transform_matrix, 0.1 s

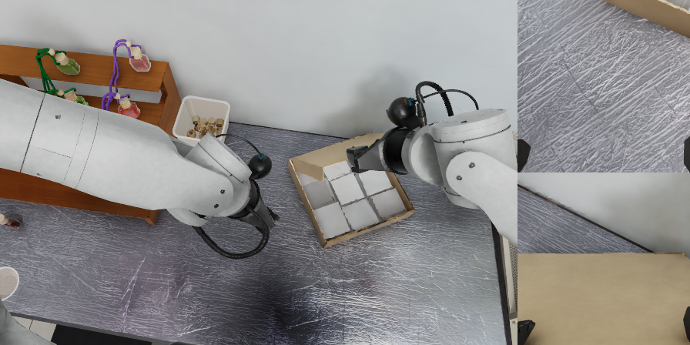R 457 -141 217, 47 25 -85, 47 -88 0, 81. L 340 59 140, 25 -18 -95, -58 -82 0, 82. Camera 106 9 815, 40 7 -91, 17 -99 0
right matrix: 0.745 0.471 0.472 0.457 0.399 -0.882 0.251 -0.141 0.534 0.001 -0.845 0.217; gripper: 0.081
left matrix: 0.779 -0.577 0.247 0.340 -0.549 -0.817 -0.176 0.059 0.303 0.002 -0.953 0.140; gripper: 0.082

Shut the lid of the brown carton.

right matrix: 0.770 0.472 0.430 0.425 0.411 -0.881 0.232 -0.156 0.488 -0.002 -0.873 0.192; gripper: 0.082
left matrix: 0.779 -0.577 0.247 0.340 -0.549 -0.817 -0.176 0.059 0.304 0.002 -0.953 0.140
